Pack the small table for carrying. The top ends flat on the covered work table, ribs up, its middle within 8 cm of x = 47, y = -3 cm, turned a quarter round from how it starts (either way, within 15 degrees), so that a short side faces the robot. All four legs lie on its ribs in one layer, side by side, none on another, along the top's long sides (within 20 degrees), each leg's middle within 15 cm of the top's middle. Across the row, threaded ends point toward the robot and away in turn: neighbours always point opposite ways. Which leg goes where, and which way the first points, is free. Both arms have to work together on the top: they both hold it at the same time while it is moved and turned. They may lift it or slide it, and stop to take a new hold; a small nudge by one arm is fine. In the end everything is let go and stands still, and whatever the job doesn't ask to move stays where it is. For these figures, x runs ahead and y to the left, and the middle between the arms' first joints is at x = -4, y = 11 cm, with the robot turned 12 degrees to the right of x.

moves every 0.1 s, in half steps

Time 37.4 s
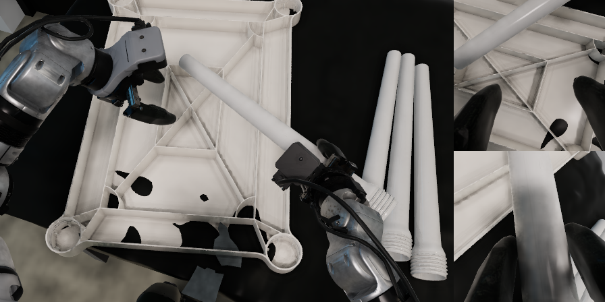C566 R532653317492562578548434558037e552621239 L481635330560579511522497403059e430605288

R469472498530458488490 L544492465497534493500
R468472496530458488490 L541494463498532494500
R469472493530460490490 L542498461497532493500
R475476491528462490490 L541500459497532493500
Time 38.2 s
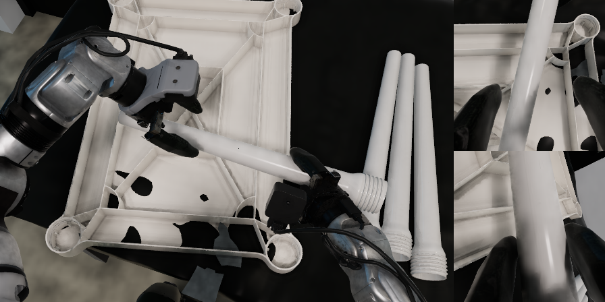C566 R522651313466547582518418554037e555619232 L492636317563577487490491401059e434606289

R494480496516486498490 L522500480495512493500
R497482497513488499490 L516496487498508494500
R496482500513490499490 L517494489500508494500
R498482501513492499490 L519494488500510494500
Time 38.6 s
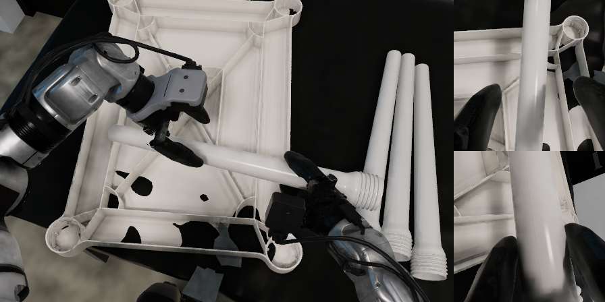C566 R520650312460544581512415552037e555619231 L494637314562576482484490402059e434606290

R498482501513492501490 L517494489500510494500
R499482498512492502490 L515496489498508494500
R503482501509494501490 L513496495498504494500
R505484502509498501490 L509494496
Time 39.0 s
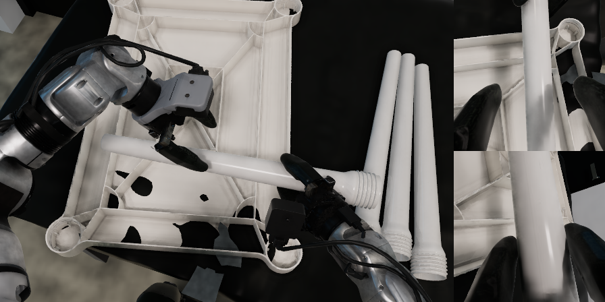C566 R519650311456541580509414550037e556619231 L495638312563575480480490403059e435607290

R507484506507500501490 L506494500
R507482506507502501490 L504492500
R507482506505502502490 L505492502
R507482506507502501490 L505492502
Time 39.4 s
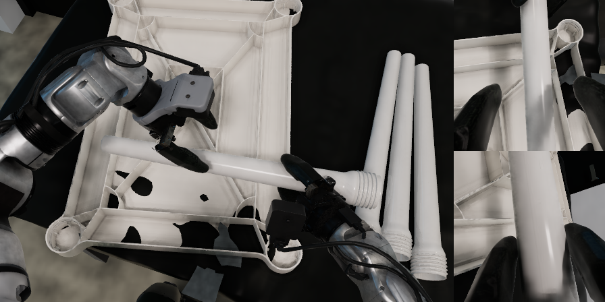C566 R520650311456541580509413549037e556619231 L496638312563575479480489403059e435607290

R505484507 L503492503
R502490504 L504494500
R501494502 L503496501
hold
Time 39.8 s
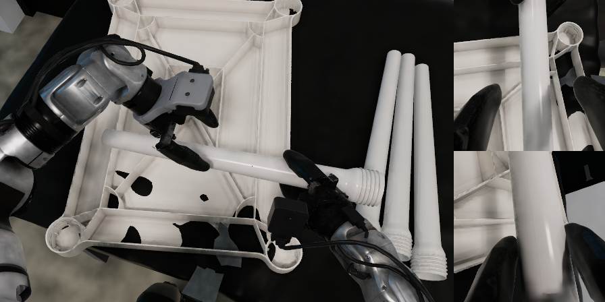C566 R520648312456539581510412547037e556619230 L496637312564574479480490403059e436607290

hold
hold
hold
L499518498
L499534498
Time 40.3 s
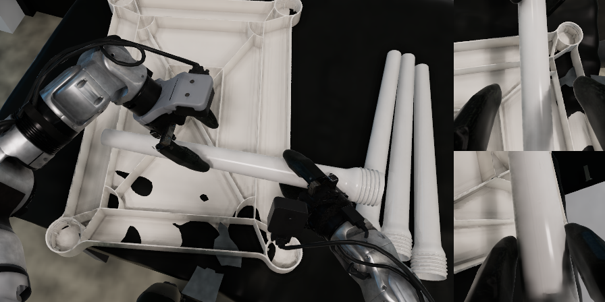C566 R520648312456538581510412547037e556619230 L496638312564574478480489403059e435608290

L498542496
L501526497
L499524498
L499524498
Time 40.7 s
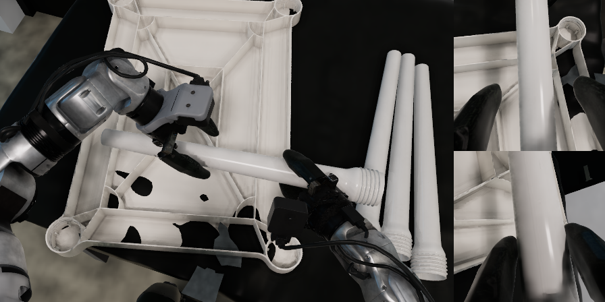C566 R520648312456538581510412547037e556619230 L496643311564573478479489403059e435610289

L498526496
L499522498
L497520499
L497522499
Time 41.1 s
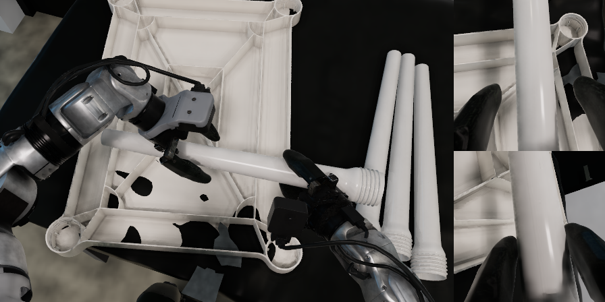C566 R520648312456538581510412547037e556619230 L496646311565573478479489403059e435612289

L496524500
L497520499
L497514499
L497512499
